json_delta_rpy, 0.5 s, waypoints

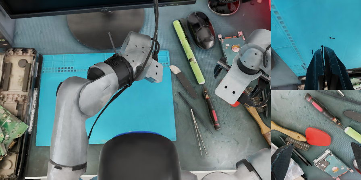R 259 -229 120, -10 4 -99, 64 77 -3, 81. L 304 48 70, -5 27 -96, -99 13 9, 1. Camera -2 15 851, 33 -1 -94, -3 -100 0

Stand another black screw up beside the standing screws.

{"right": {"position": {"x": 3.0, "y": 1.0, "z": 3.0}, "rotation": {"roll": 0.2, "pitch": -0.9, "yaw": 0.1}}, "left": {"position": {"x": 23.1, "y": 30.7, "z": -17.1}, "rotation": {"roll": 19.2, "pitch": -7.0, "yaw": -9.2}, "grip": 0.00}}
